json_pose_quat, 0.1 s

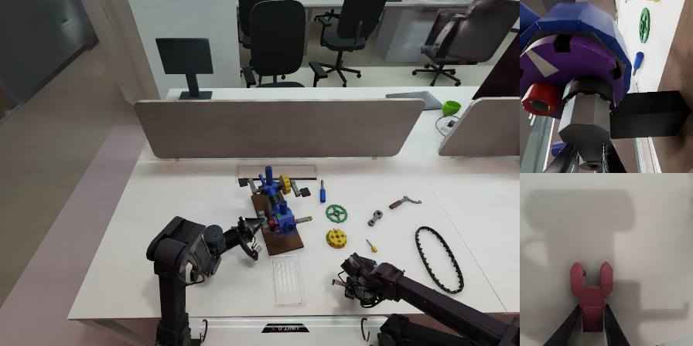R 139 -241 18, 19 -7 -98, -31 -95 1, 18. L 349 55 126, 53 -85 -1, 3 3 -100, 17. Camera -120 72 890, 67 0 -74, -1 -100 0
{"right": {"position": [0.139, -0.241, 0.018], "rotation": [0.019, 0.982, -0.157, 0.099], "gripper": 0.018}, "left": {"position": [0.349, 0.055, 0.126], "rotation": [0.207, -0.179, 0.689, -0.671], "gripper": 0.017}}

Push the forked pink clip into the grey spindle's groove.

{"right": {"position": [0.139, -0.238, 0.051], "rotation": [0.007, 0.983, -0.154, 0.096], "gripper": 0.000}, "left": {"position": [0.347, 0.050, 0.134], "rotation": [0.209, -0.165, 0.683, -0.680], "gripper": 0.000}}
